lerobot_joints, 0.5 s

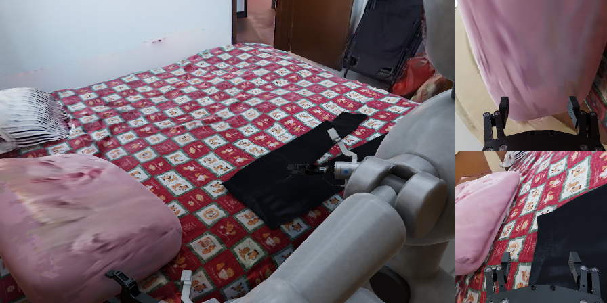R joints -14 -3 0 -100 30 29 22, 459 -71 136, 80 56 -21, 29 -66 -69, 69. L joints 8 79 53 -84 -4 26 55, 385 603 138, 92 38 -8, -16 19 -97, 69. Camera -188 699 880, 66 -50 -56, -60 -80 0
{"right_j1.pos": -14.5, "right_j2.pos": -2.7, "right_j3.pos": -0.3, "right_j4.pos": -100.5, "right_j5.pos": 30.4, "right_j6.pos": 28.9, "right_j7.pos": 22.5, "right_grip.pos": 100, "left_j1.pos": 7.7, "left_j2.pos": 79.1, "left_j3.pos": 52.7, "left_j4.pos": -84.4, "left_j5.pos": -3.6, "left_j6.pos": 25.7, "left_j7.pos": 54.6, "left_grip.pos": 100}

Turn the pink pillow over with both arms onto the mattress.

{"right_j1.pos": -14.5, "right_j2.pos": -2.6, "right_j3.pos": -0.3, "right_j4.pos": -100.4, "right_j5.pos": 30.4, "right_j6.pos": 28.8, "right_j7.pos": 22.5, "right_grip.pos": 100, "left_j1.pos": 1.8, "left_j2.pos": 74.9, "left_j3.pos": 51.8, "left_j4.pos": -77.5, "left_j5.pos": 1.4, "left_j6.pos": 23.3, "left_j7.pos": 47.7, "left_grip.pos": 100}
